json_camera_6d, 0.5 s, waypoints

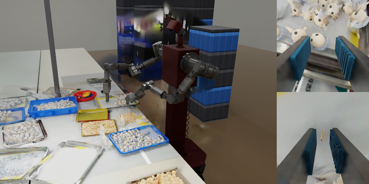R -271 71 2171, -1 97 24, 6 -24 97, 17. L -75 87 2116, -39 41 82, 82 -24 51, 33. Camera 839, 0 -94 -34
{"right": {"position": [-0.271, 0.071, 2.171], "rotation": [-0.998, -0.021, 0.054, 0.058, -0.240, 0.969], "gripper": 0.017}, "left": {"position": [-0.075, 0.087, 2.116], "rotation": [-0.410, -0.879, 0.244, 0.825, -0.244, 0.510], "gripper": 0.033}}

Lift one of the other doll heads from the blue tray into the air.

{"right": {"position": [-0.268, 0.013, 2.149], "rotation": [-0.998, -0.033, 0.051, 0.058, -0.237, 0.970], "gripper": 0.037}, "left": {"position": [-0.073, 0.055, 2.104], "rotation": [-0.407, -0.881, 0.241, 0.826, -0.242, 0.509], "gripper": 0.033}}
